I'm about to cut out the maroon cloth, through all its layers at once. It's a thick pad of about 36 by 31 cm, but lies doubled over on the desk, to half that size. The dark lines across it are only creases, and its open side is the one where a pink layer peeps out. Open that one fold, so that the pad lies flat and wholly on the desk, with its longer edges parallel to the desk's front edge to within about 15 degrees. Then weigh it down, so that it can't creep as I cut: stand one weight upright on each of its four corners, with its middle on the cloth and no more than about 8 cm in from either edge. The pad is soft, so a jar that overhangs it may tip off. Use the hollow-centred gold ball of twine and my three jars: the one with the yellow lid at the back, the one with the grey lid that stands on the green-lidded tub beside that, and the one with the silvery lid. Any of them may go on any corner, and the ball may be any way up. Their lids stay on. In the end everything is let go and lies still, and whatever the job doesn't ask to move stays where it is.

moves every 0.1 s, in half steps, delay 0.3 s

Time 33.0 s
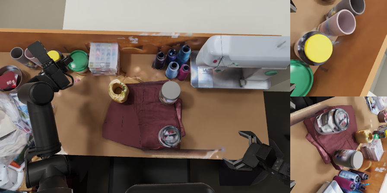C577 R573695252438565544558500581107e631583218 L398715339464577552583500556107e420677231

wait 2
L493514510
L487528519
L480544527
L477550534
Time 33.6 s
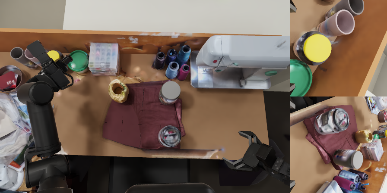C577 R573695252438565544558500581107e631583218 L398715340464577553583499556107e420677232

L477554534
L475554534
L480544529
L484532521500498502500
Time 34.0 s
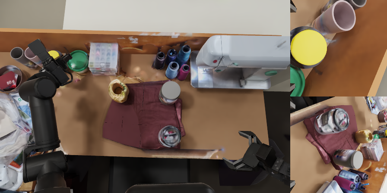C577 R573695252438565544558500581107e631583218 L393725347465577553583499556107e419674237

L491516511500498502460
L500510502498500502460
L502502500498502500460
L502504498498502500460
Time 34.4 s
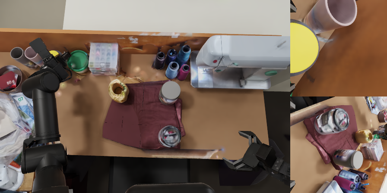C577 R573695252438565544558500581107e631583218 L389731351464576553582499557103e419672242

L502504498500500500460
L502502498500500500460
hold
hold
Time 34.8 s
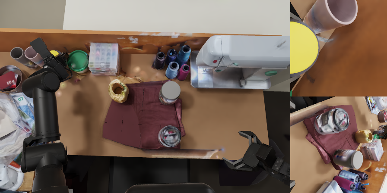C577 R573695252438565544558500581107e631583218 L389731352464577553582500557083e419671242

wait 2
L498480494
L497456490
L500432474502506500490
L509418457504512500490
L524434424504524502490
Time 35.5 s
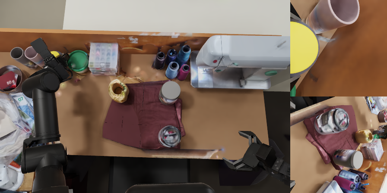C577 R573695252438565544558500581107e631583218 L390730350464578552583500556083e419672240

L537446405504534502490
L550464394500540502490
L558470396500544502490
L570480399502546502490e460484395
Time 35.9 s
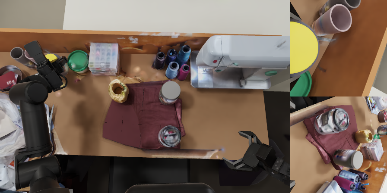C577 R573695252438565544558500581107e631583218 L395717338472577557590499544083e413674228

L578488404502548502490e460472399
L588500404500552502490
L589502409500554504490
L593506409500556502490
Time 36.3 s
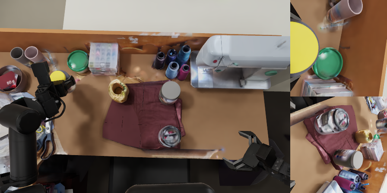C577 R573695252438565544558500581107e631583218 L413712315496577564600498508083e402671205

L595506409500556502490
L595506407500556502490
L597506407500558500490
L598508405500558500490
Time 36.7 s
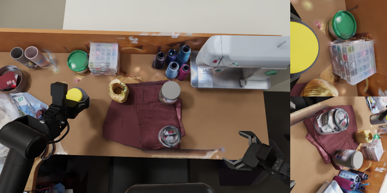C577 R573695252438565544558500581107e631583218 L432712297521577561595500468083e393659191

L600508405498556500490e472450498
L597512409498552500490e477462512
L593516417500548500490
L558542444500532500490
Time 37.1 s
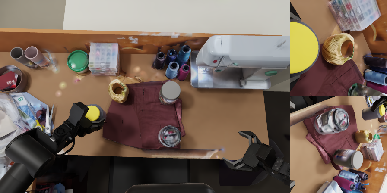C577 R573695252438565544558500581107e631583218 L452714279543577547574500432083e385647187

L528562472498514498490
L507554492
L504534500
L504514506
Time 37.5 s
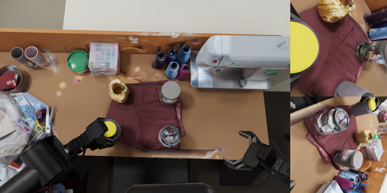C577 R573695252438565544558500581107e631583218 L464722267553577536556500417083e383643190

L500506502
L498504502
L498502502
hold
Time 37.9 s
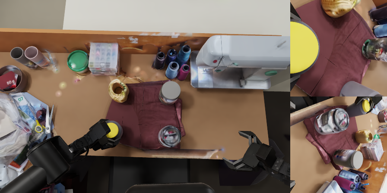C577 R573695252438565544558500581107e631583218 L465726267554576536556499417083e384646191

L498502502
L498502500
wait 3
L498500500502500502524
L498500500502500502524
L488484493500500500520
L483464487500500498507
L468438477
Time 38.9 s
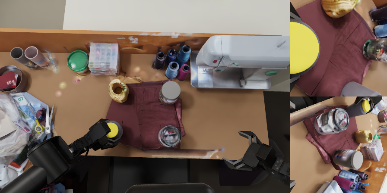C577 R573695252438565544558500581107e631583218 L464726267553577536556500417092e384645191

L458422469
L442422469
L427426478
L410446499
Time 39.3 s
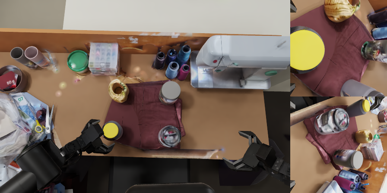C577 R573695252438565544558500581107e631583218 L459718264554576536556499417106e382637186

L402462517
L416480520
L438486517
L471492508
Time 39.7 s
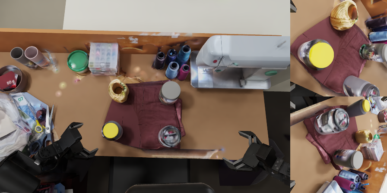C577 R573695252438565544558500581107e631583218 L441704261554576535555498417106e386627169

L492496505
L504496500
L504496500
L504496500
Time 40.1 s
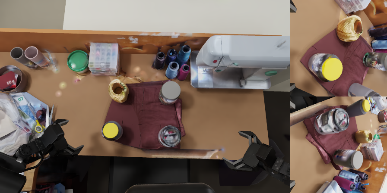C577 R573695252438565544558500581107e631583218 L433703263553577536556500417106e387626167

L504496500
hold
hold
hold
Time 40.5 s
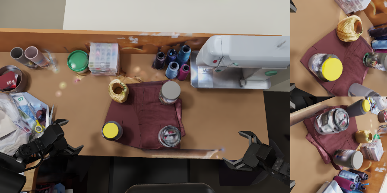C577 R573695252438565544558500581107e631583218 L433703263553577536556500417106e387626167

hold
hold
hold
hold
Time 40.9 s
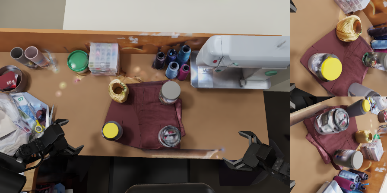C577 R573695252438565544558500581107e631583218 L434702263553577536556500417106e387626167

hold
hold
hold
hold
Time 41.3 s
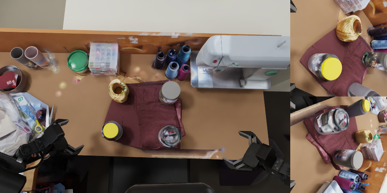C577 R573695252438565544558500581107e631583218 L434702263553576536556500417106e387626167

done
